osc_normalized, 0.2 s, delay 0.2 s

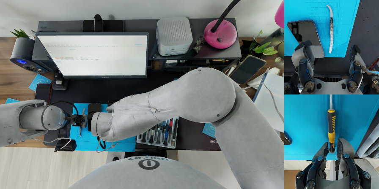R 188 123 19, -4 0 -100, 1 -100 0, 19. L 223 327 49, 0 -3 -100, 0 100 -3, 80. Camera 185 9 757, 23 2 -97, 1 -100 -2

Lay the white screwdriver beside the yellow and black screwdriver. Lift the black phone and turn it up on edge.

[0.003, -0.005, 0.044, 0.000, 0.000, 0.000, 0.70, 0.000, 0.000, 0.000, 0.000, 0.000, 0.000, -0.33]
